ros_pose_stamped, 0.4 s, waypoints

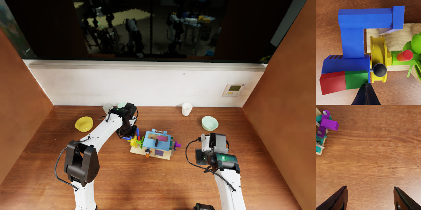R 249 -275 201, 49 1 -87, 3 -100 0, 43. L 394 111 141, 15 -4 -99, -20 -98 1, 0. Camera -57 -32 886, 69 -3 -73, -1 -100 3
right_pose: {position: {x: 0.2487, y: -0.2751, z: 0.2006}, orientation: {x: -0.967, y: -0.013, z: -0.255, w: 0.002}}
right_gripper: {position: 0.0429}
left_pose: {position: {x: 0.3940, y: 0.1105, z: 0.1411}, orientation: {x: 0.992, y: -0.102, z: 0.077, w: 0.014}}
left_gripper: {position: 0.0000}

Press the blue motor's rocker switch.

right_pose: {position: {x: 0.2487, y: -0.2758, z: 0.2008}, orientation: {x: -0.966, y: -0.013, z: -0.259, w: 0.002}}
right_gripper: {position: 0.0432}
left_pose: {position: {x: 0.4005, y: 0.1134, z: 0.1697}, orientation: {x: 0.991, y: -0.093, z: 0.097, w: 0.009}}
